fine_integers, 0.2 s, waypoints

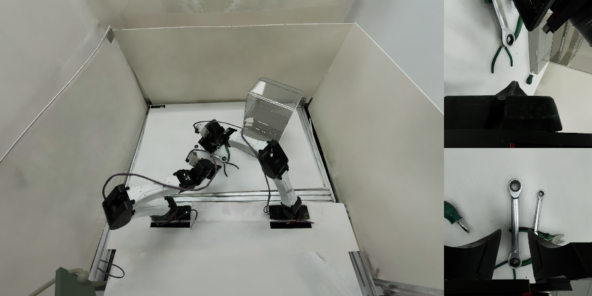R 357 119 91, 31 58 -75, 89 -47 1, 51. L 210 59 125, 72 -34 -61, 45 -44 78, 0. Camera -182 20 954, 52 2 -85, 0 -100 -2
35746,11899,9059,-22604,-13688,-8593,5060,20970,5870,12481,20848,10278,7137,0

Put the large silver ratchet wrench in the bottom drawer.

35651,12111,2698,-22689,-13709,-8355,5162,21024,5697,12826,20719,10235,7213,0
